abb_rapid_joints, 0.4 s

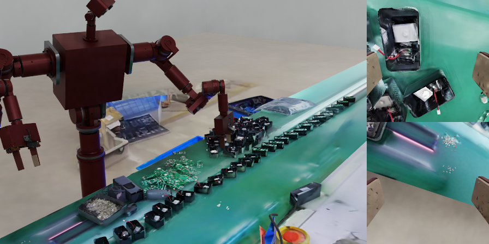R joints 152 -59 -87 -115 41 130 -23, 488 -413 227, 46 3 -89, 57 -78 27, 74. L joints 40 60 -63 -99 -38 109 -57, 462 509 80, 10 4 -99, 48 -88 1, 74. Base. Head 44 51. Camera 1854 -701 854, -77 53 -34, 57 82 0
T_ROB_R: MoveAbsJ [152.3,-58.7,-87.1,-115.4,41.3,129.7,-23.2], vmax, fine, tool0;
T_ROB_R: g_MoveTo 74.0;
T_ROB_L: MoveAbsJ [40.4,59.5,-63.2,-98.8,-37.5,109.3,-56.8], vmax, fine, tool0;
T_ROB_L: g_MoveTo 74.0;
Set_base [0.0,0.0,0.0];
Set_head [44.2,51.4];

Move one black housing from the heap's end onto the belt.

T_ROB_L: MoveAbsJ [40.6,59.3,-63.1,-98.4,-37.5,109.0,-56.8], vmax, fine, tool0;
T_ROB_L: g_MoveTo 68.1;
Set_base [0.0,0.0,0.1];
